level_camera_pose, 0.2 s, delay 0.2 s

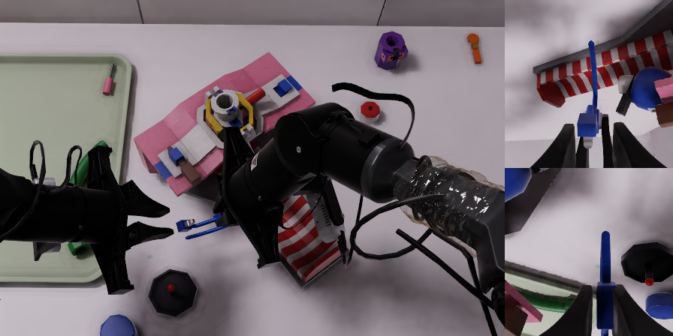R -45 744 290, -45 89 -1, 28 13 -95, 11. L -119 716 271, 64 74 20, -21 -8 97, 21. Camera 864, -1 90 43, 100 1 0
R489686322455589499528513405011 L470679318564574520479492597021

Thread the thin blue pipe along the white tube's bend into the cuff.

R498678323476594526568535436000 L466673317560576524503468595021
